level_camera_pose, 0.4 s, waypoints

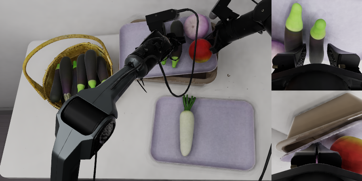R 100 754 515, -60 76 24, -53 -16 -83, 0. L -42 738 509, 1 81 59, -99 9 -11, 44. Camera 863, -15 89 43, 99 17 0
R525689379440576524447484417000 L490684377501581559401509489044

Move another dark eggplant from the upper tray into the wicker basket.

L489685377501581559401508489043
